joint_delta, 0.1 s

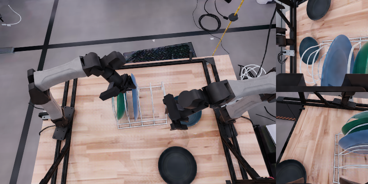R joints 1 74 79 -47 -1 0, -71 -134 258, -16 72 -67, 98 21 -1, 74. L joints 29 100 101 -63 29 106, 101 34 255, -32 -55 -77, -3 82 -57, 22. Camera -298 -56 1028, 43 7 -90, 0 -100 -8

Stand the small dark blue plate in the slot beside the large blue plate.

L500504516490499497497
